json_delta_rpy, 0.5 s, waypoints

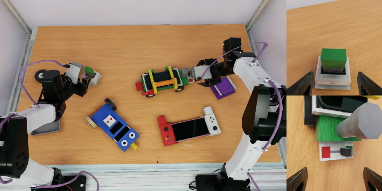R 442 -254 69, 25 48 -84, 90 19 38, 66. L 428 240 91, 80 -36 -48, -41 -91 1, 53. Camera 0 -3 863, 40 -1 -92, -1 -100 1

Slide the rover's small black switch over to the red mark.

{"right": {"position": {"x": 9.4, "y": 20.4, "z": -27.5}, "rotation": {"roll": 0.2, "pitch": 0.4, "yaw": -0.5}, "grip": 0.71}, "left": {"position": {"x": -0.6, "y": 0.3, "z": 0.3}, "rotation": {"roll": -0.1, "pitch": -0.2, "yaw": 0.5}, "grip": 0.56}}
